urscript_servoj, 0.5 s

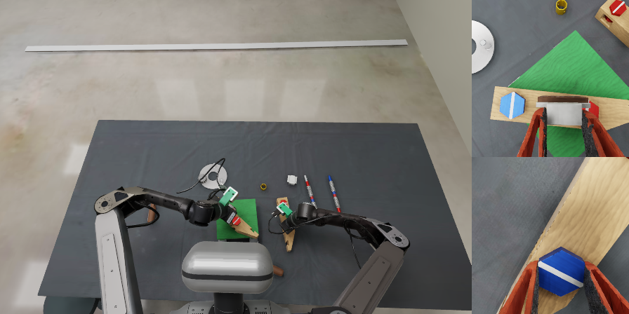R joints 18 130 -56 -30 -76 39, 370 -239 51, 12 10 -99, 60 -80 -1, 32. L joints -39 157 -49 32 79 -71, 393 19 220, 38 -33 -87, -64 -77 1, 25. Camera 52 -24 1212, 50 1 -87, -1 -100 -2
servoj([0.3092, 2.2702, -0.9804, -0.5194, -1.3270, 0.6856]) # right
rq_move(173) # right
servoj([-0.6735, 2.7379, -0.8537, 0.5576, 1.3786, -1.2411]) # left
rq_move(190) # left

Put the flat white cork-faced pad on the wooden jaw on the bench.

rq_move(255) # right
servoj([-0.6603, 2.8138, -0.8457, 0.5790, 1.4099, -1.2917]) # left
rq_move(255) # left
